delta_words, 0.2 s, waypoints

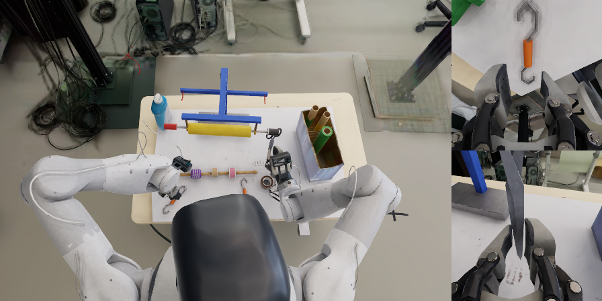R 185 1108 482, -30 7 95, 96 0 30, 13. L -194 1150 313, 1 100 0, 83 -1 -56, 34. Camera 1213, 1 92 40, 100 -1 0

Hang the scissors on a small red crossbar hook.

R left 10 up 6 away 57 tipaway 3 cw 5 tipleft 1 close 13 L right 0 tipaway 0 close 1
